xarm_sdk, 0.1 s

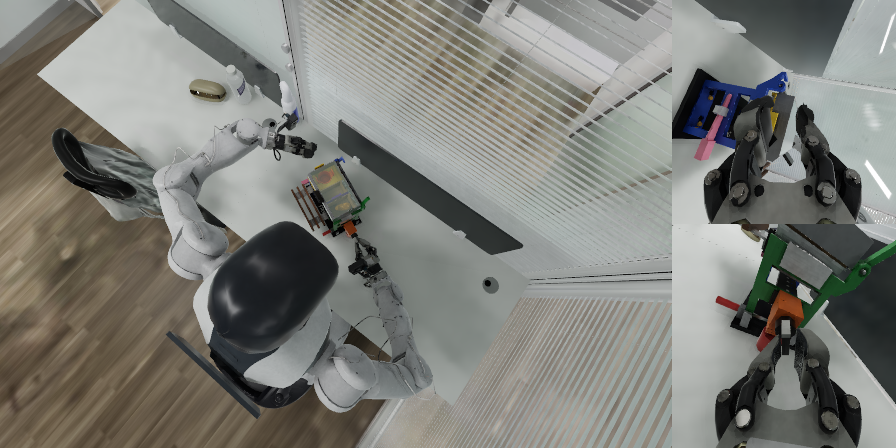R 358 -43 83, 38 92 1, 81 -34 48, 15. L 505 310 212, 54 -78 -31, 19 -24 95, 24. Camera 139 -96 1312, 17 13 -98, 63 -77 1
right.set_servo_cartesian([358.5, -43.3, 83.1, 89.2, -61.6, 158.3])
right.set_gripper_position(109)
left.set_servo_cartesian([505.0, 309.9, 211.9, 108.1, 1.1, 34.8])
left.set_gripper_position(169)

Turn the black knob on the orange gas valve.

right.set_servo_cartesian([356.2, -43.4, 83.1, 100.5, -61.2, 145.3])
right.set_gripper_position(88)
left.set_servo_cartesian([504.9, 309.8, 212.0, 108.1, 1.1, 34.9])
left.set_gripper_position(168)
